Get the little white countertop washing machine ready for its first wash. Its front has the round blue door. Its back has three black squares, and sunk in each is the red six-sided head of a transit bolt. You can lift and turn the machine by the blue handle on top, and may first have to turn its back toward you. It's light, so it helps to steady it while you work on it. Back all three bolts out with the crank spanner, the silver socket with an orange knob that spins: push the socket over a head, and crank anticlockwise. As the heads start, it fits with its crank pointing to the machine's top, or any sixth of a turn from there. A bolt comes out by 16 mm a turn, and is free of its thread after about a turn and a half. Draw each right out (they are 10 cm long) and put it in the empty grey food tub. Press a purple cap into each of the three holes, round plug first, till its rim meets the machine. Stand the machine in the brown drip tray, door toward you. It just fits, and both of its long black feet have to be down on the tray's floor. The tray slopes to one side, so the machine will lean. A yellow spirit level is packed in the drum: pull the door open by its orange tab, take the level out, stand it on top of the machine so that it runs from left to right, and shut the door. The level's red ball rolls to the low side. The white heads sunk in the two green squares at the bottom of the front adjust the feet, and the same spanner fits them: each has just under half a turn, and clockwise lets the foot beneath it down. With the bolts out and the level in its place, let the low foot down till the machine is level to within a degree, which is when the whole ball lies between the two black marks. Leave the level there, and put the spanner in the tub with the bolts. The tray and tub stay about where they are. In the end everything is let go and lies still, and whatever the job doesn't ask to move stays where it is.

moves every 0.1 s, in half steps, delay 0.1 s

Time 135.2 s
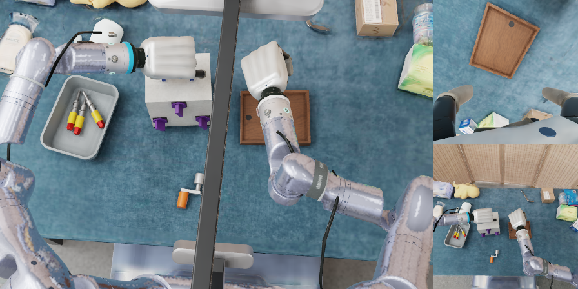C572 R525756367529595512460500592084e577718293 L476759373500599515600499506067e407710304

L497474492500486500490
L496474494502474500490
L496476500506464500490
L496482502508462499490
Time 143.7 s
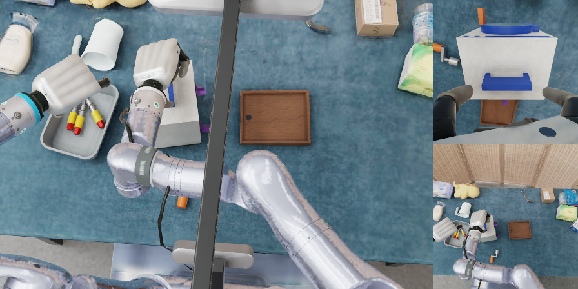C572 R471752366515599502486500599085e514695299 L430745353492599513579498562085e382655274

R504522498
R504518498
R504518500
R504518500e500494502
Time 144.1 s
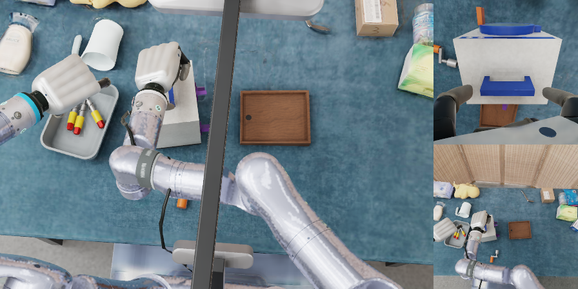C572 R472755366516599502486500599085e514696298 L430745353492599513579498562085e382655274

R504518500e498492502
R504510500
R502504502500500502460
R502502500500500502460
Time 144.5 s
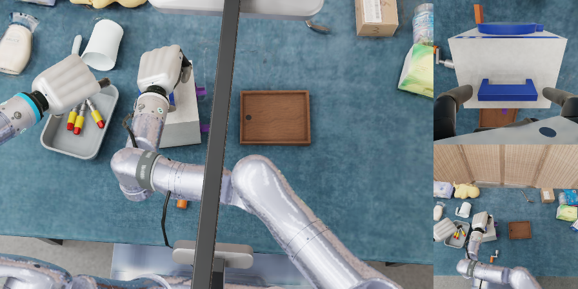C572 R472758365515599502486500599069e514695298 L430745353492599513579498562085e382655274

R502500502500500500460
R502500500500500498460
R502500500500500500460
R502500500500500500460
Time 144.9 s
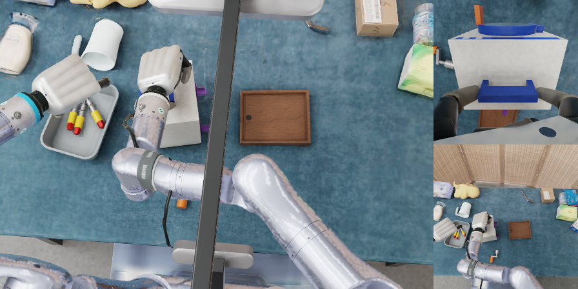C572 R472758366515599502486500599068e514696299 L430745353492599513579498562085e382655274

hold
hold
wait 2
R508480501500496500490
R514458501500492500490
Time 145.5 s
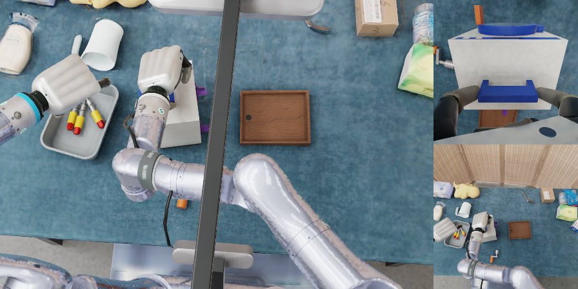C572 R473758365515599501484502599068e518695301 L430745353492599513579498562085e382655274

R533460508502478500490
R547472513504466500490
R559486512502464498490
R555484510504464500490e622470532
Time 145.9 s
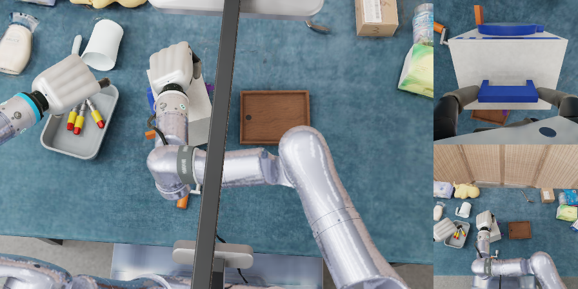C572 R481754364516599502465503593068e536691309 L430745353492599513579498562085e382655274

R553484511504462502490e622466520
R555484510502462500490
R555484510502462500490
R553484509504462500490
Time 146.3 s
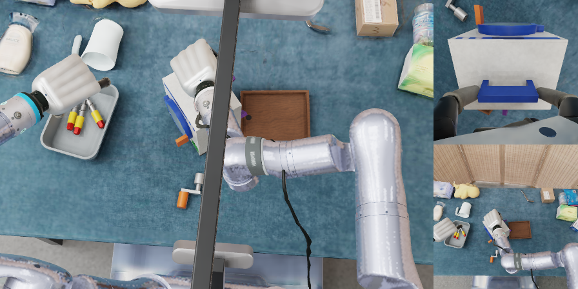C572 R492753365515599506441504580068e560685311 L430745353492599513579498562085e382655274

R553486509502462500490
R553486509502462500490
R551486507502460500490
R550488505502460498490
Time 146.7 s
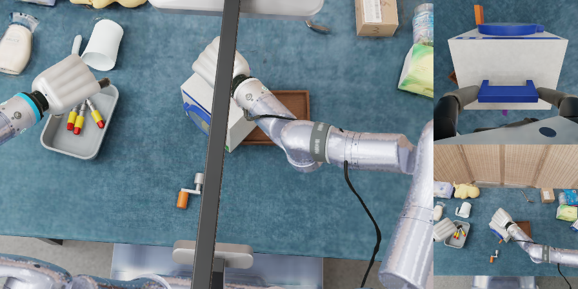C572 R503752366513599510421504561068e581680305 L430745353492599513579498562085e382655274

R552488505500460498490
R550484505500462500490
R548486503500462500490
R546490501500460500490
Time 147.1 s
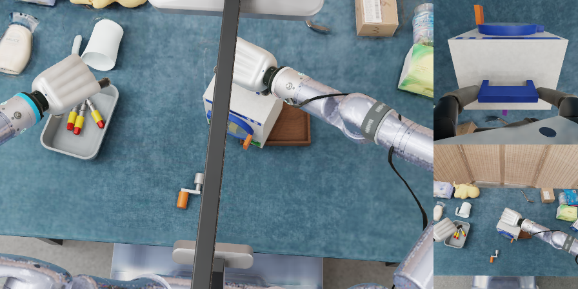C572 R514751367512598513408506538068e592679298 L430745353492599513579498562085e382655274

R544494499500464500490
R534496498498470502490
R524498494496474502490
R516496495498480504490
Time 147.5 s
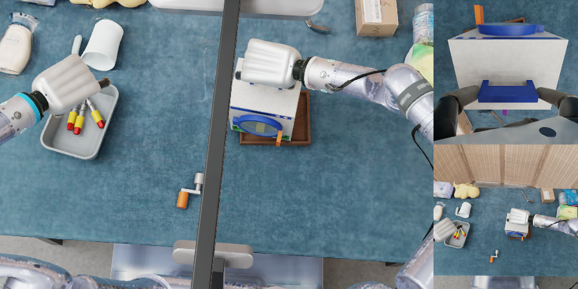C572 R524751367510598515402508517068e593682297 L430745353492599513579498562085e382655274

R508496497500484504490e490520507
R504496498498486504490
R504496498498488502490
R502494498500488502490
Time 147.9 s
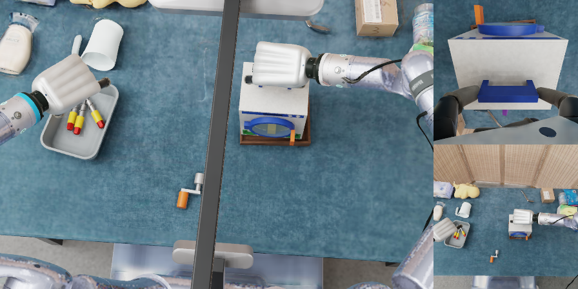C572 R528752367509598515401508508068e591685298 L430745353492599513579498562085e382655274

R502494498500488502490
R504496498498490502490
R496494498498494504490
R490494497
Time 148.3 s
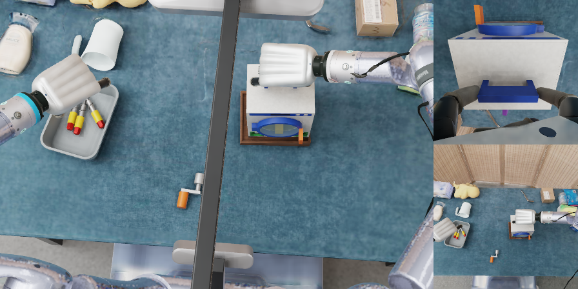C572 R530753367508598515400508502068e589686300 L430745353492599513579498562085e382655274

R488492499
R490492501
R490492499
R490490499
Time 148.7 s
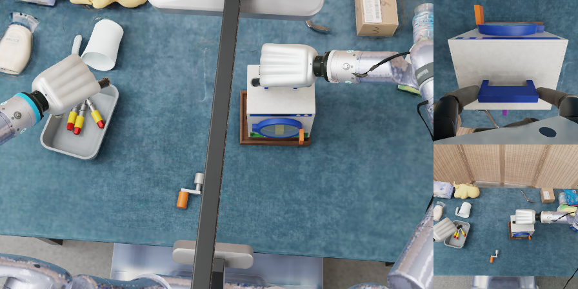C572 R530753367508599515400508501068e588686300 L430745353492599513579498562085e382655274

R492492501
R498496502
hold
hold
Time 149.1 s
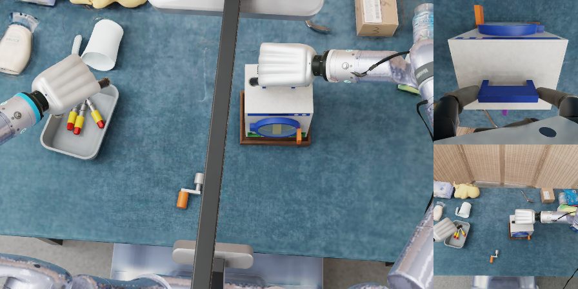C572 R529752367507599515400507501068e588687300 L430745353492599513579498562085e382655274

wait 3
R498506500
R498512500502498500490
R500514500
R500514500
R502516500
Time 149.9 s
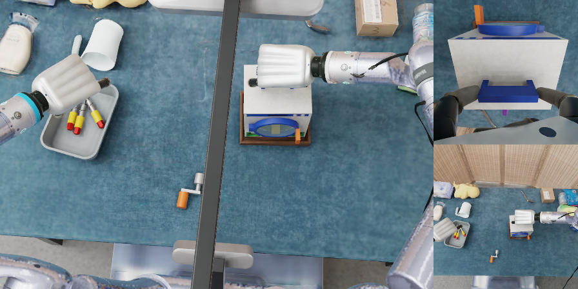C572 R528754367506599516400506501068e588688301 L430745353492599513579498562085e382655274

R502514498
R500508498
R502504498
R502504500
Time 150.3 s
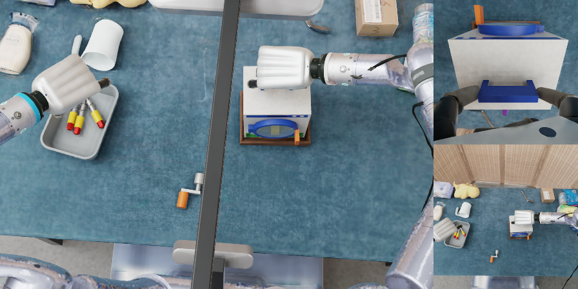C572 R528755367506599516400506500068e587689301 L430745353492599513579498562085e382655274

hold
hold
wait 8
R502502498500500498528 L518506497503508508500
R502502498500500498528 L536512494505518514500
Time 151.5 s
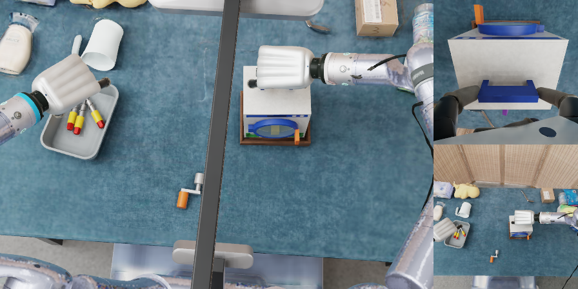C572 R528755367506598516400506500069e587688301 L431745354489598515580500560085e382656275

R502474496500500500517 L559516490507526516496
R500448494500502500506 L563518490509528519500
R525448490502510500500 L565518488507528518500
R555464484502518500500 L561518490507526518500
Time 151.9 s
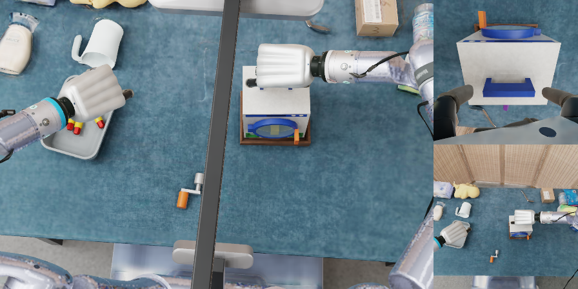C572 R529748365506599516400506502084e591684298 L443748352479595524589508544085e381661278

R555482488500516500500 L544514493507518514500
R553490488502516500500 L542512491505516512500
R561494484502520500500 L542514493505520514500
R569498485500522500500 L548512493505520514500
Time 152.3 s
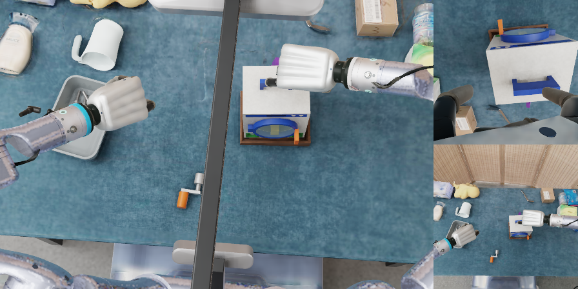C572 R541746362509599515401507515084e601680289 L451751351473591532594516531085e381667282

R569496487500522500500 L545514491507520514494
R569498483500522500500 L547516491507522514494
R567500486500520500500 L546514493507520514500
R567500486500520500500 L545514491507520516494
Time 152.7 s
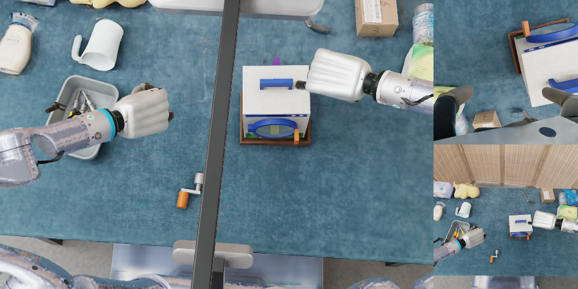C572 R555747358511599513404507529084e608678278 L460754349469586541595525519081e384672289

R567498484502522500500 L547514491507522516494
R565498484502520498500 L546512493505520514500
R565498484500520500500 L546514493505520514500
R569498485500522500500e515502451 L546514493507522516500
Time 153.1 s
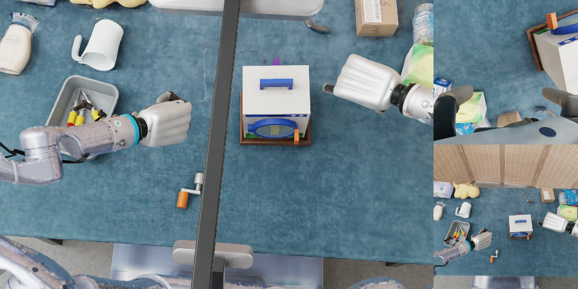C572 R568747355513598512409507542084e612677269 L469757348467580549594535507076e389676297

R567498486500522500500 L544514493507520516500
R538498491500512500500 L552518493509524517493
R510498497 L561520490509528521493
R498496500 L565520488509530521495
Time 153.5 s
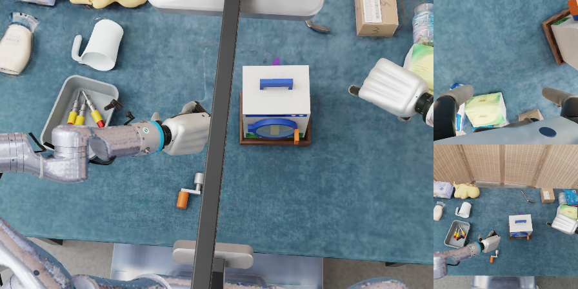C572 R577747353514599510414507550084e613677263 L479760347466572560588547493068e398678307

L565520490509532521500
L565522490510530523500
L567522487510530523500
L565522488510530523493
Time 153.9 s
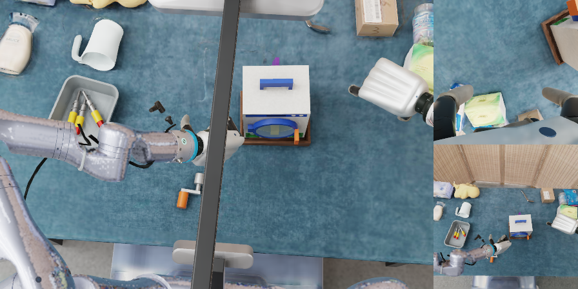C572 R577747353513599510414507550084e613677263 L493764345470562573576561479066e415677317

L563522488510530523493e592500528
L565522488510530523495e594500520
L563524484507528522500
L563522486509530521500
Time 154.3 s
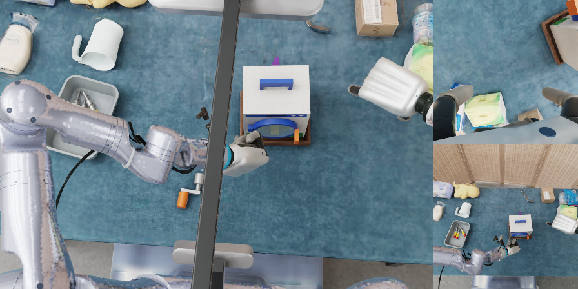C572 R577746353513599510414507550084e613677263 L506768343478551583559575469056e435676321

L563522486510530523500
L563522486510528523494
L563524486510528523494
L561524486510528523500
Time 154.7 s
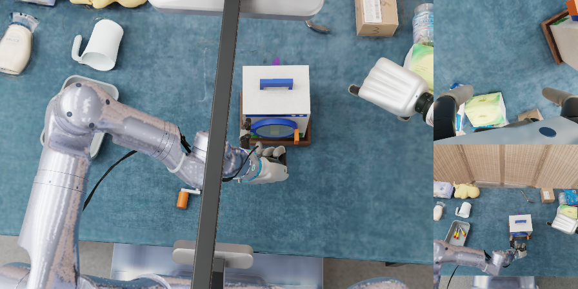C572 R577746353513599510414507551084e613677263 L520772342490541591538586465050e454675320

L561524486508528524500
L533516490503516514500
L529514490503510510500
L536514494505518514500
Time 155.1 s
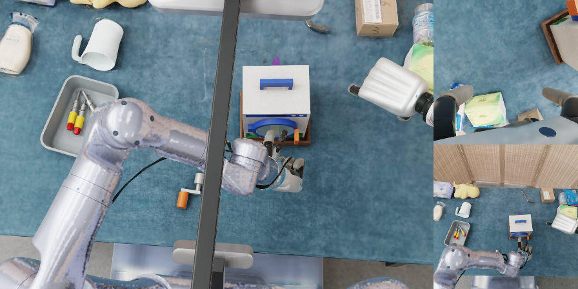C572 R577746353513599510414507551084e613677263 L529775341500535594522591466050e467678316

L539514487505518514500
L517512491503508508500
L516510493501506508500e517520489
L518508497503508508500
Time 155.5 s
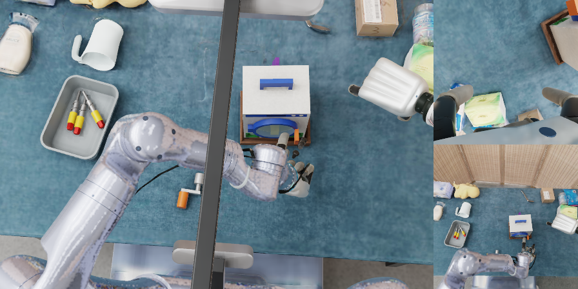C572 R577746353513599510414507551084e613677263 L535776340507533594512594467050e473681312

L518510493502508506500
L514508493502508506500
L512506495500506506500
L512506495500506506500
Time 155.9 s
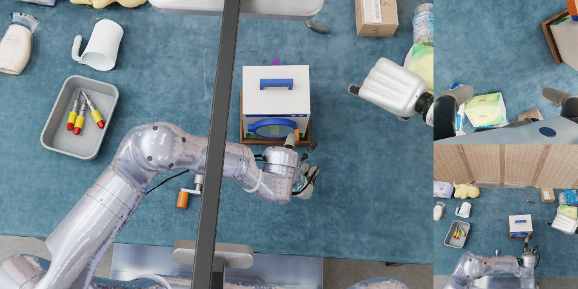C572 R577746353513599510414507551084e613677263 L538777340511531594506595468050e477684310

L512508495500504506500
L512508493500504506500
L508506493
L502504496
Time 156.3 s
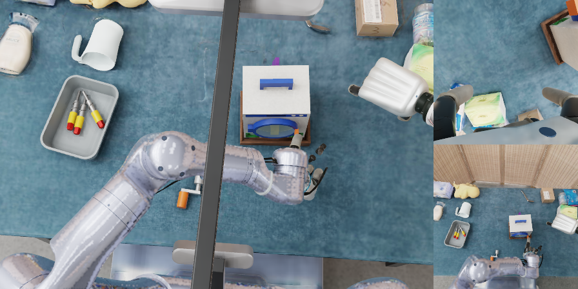C572 R577746353513599510414507551084e613677263 L540778340512531594502595469050e479685308

L500502496
L498502496
L500502496
hold
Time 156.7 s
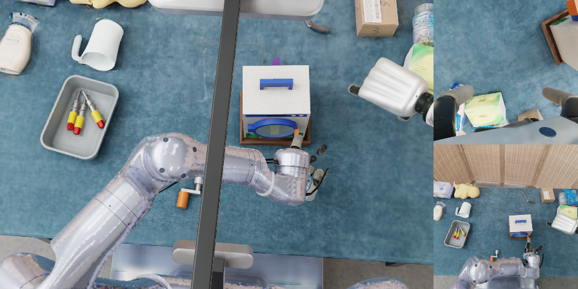C572 R577746353513599510414507551084e613677263 L540778339512531594502595469050e480686307

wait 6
L501504510
L499506518500502498500
L497508520
L499506518
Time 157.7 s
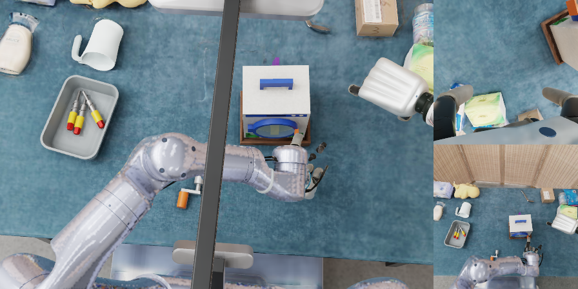C572 R577746353513599510414507551084e613677263 L540779342513531594502595468050e479687307

L501504514
L501504512
L499506514
L497506512
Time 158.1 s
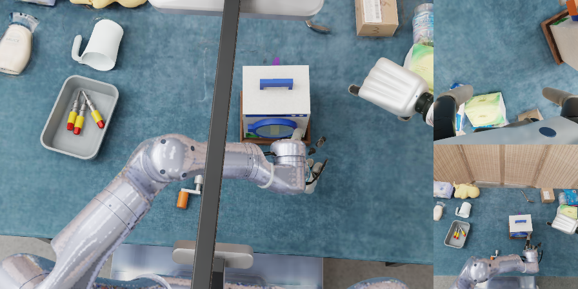C572 R577746353513599510414507551084e613677263 L541780344514531594502595469050e479688307

L498504506500500500460
L498502502500500500460
L498500498498500500475
L498498500498500498475
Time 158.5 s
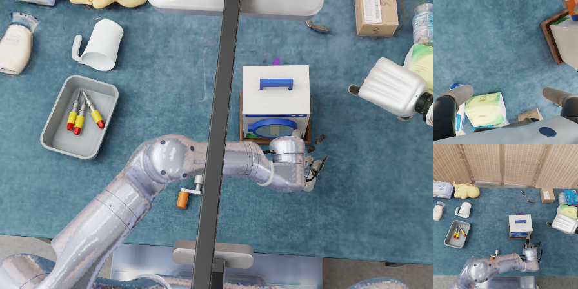C572 R577746353513599510414507551085e613677263 L541780345514531594502595469030e479689307

L498500500500498498475
hold
hold
hold
